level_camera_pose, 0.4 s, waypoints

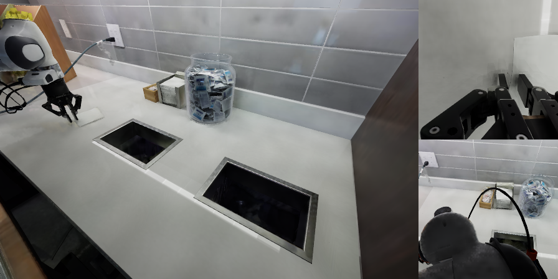R -583 384 634, 0 100 0, 57 0 82, 21. Camera 403, 1 61 79, 100 -2 0
R354596409500600500557500582021

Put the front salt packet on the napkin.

R355589410502600499551500586021
